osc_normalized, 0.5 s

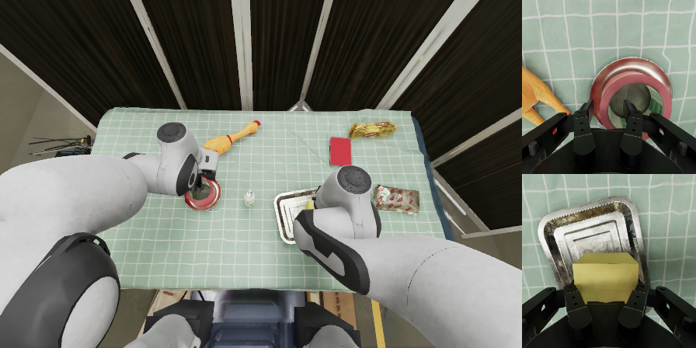R 409 -193 85, 1 -1 -100, -100 -1 -1, 58. L 511 226 46, -1 0 -100, -100 -2 1, 44. Camera 228 -4 853, 37 1 -93, 6 -100 1

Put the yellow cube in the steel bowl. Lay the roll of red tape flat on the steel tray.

[0.000, 0.000, 0.000, 0.000, 0.000, 0.000, 0.59, -0.001, -0.001, 0.002, 0.000, 0.000, 0.000, -0.03]
